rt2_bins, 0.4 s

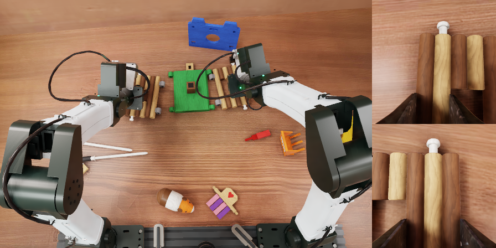R 449 -133 21, 50 8 -86, 17 -99 0, 46. L 420 198 31, 56 -6 -83, -11 -99 0, 31. Camera 50 10 786, 33 3 -94, -1 -100 -4

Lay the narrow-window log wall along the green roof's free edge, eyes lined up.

0 129 128 129 128 128 128 253 128 127 127 128 128 128 255
